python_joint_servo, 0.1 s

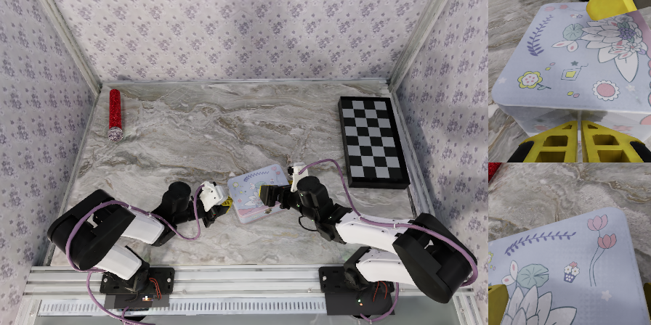R joints 40 70 16 25 2 31, 256 -93 76, 68 54 -50, 34 -83 -43, 93. L joints -39 86 10 51 26 12, 215 52 58, 39 -84 -38, -91 -42 -1, 0. Camera -175 0 952, 51 1 -86, 0 -100 -1
right.servo_j([0.702, 1.224, 0.273, 0.435, 0.027, 0.545])
right.gripper.move(0.093)
left.servo_j([-0.674, 1.502, 0.175, 0.898, 0.459, 0.203])
left.gripper.move(0.000)

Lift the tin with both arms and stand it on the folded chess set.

right.servo_j([0.670, 1.223, 0.287, 0.416, -0.023, 0.510])
right.gripper.move(0.092)
left.servo_j([-0.670, 1.494, 0.165, 0.859, 0.468, 0.213])
left.gripper.move(0.001)
